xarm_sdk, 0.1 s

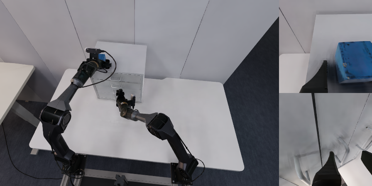R 437 117 133, 82 40 -41, -45 1 -89, 57. L 531 218 356, 83 -1 -56, -1 -100 0, 82. Camera -133 -50 1034, 56 2 -83, 7 -100 2
right.set_servo_cartesian([437.5, 116.8, 132.9, -114.5, 10.8, -69.2])
right.set_gripper_position(487)
left.set_servo_cartesian([531.3, 218.3, 356.3, 179.7, -55.6, -0.5])
left.set_gripper_position(700)

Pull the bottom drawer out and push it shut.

right.set_servo_cartesian([402.1, 102.4, 141.4, -114.0, 10.9, -69.0])
right.set_gripper_position(499)
left.set_servo_cartesian([528.7, 220.3, 326.6, 179.7, -51.4, 0.6])
left.set_gripper_position(706)
